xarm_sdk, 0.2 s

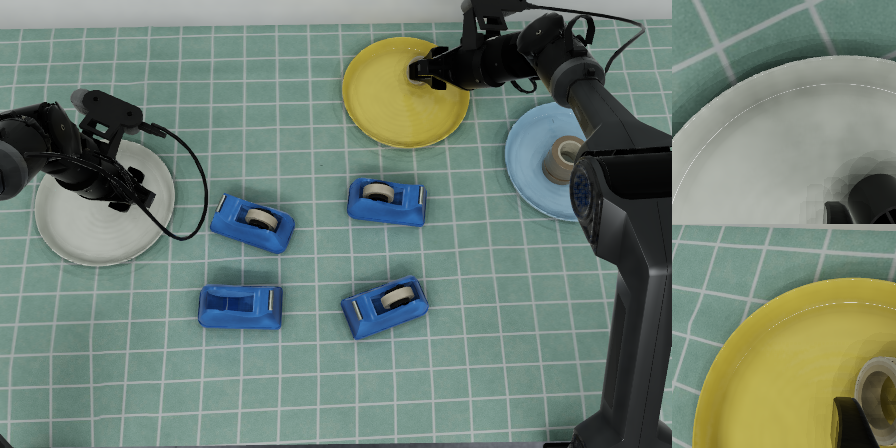R 537 -168 42, 42 52 -74, 28 -85 -44, 32. L 367 249 36, 22 -11 -97, -44 -90 0, 41. Camera -1 0 858, 35 -3 -93, -3 -100 3
right.set_servo_cartesian([537.4, -167.5, 41.8, -149.2, -30.2, 1.6])
right.set_gripper_position(271)
left.set_servo_cartesian([367.2, 249.4, 36.2, 180.0, -14.1, -26.3])
left.set_gripper_position(349)

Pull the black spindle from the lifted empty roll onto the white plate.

right.set_servo_cartesian([537.5, -167.8, 44.2, -148.6, -30.3, 1.7])
right.set_gripper_position(269)
left.set_servo_cartesian([367.1, 249.1, 36.0, 180.1, -14.1, -26.5])
left.set_gripper_position(357)
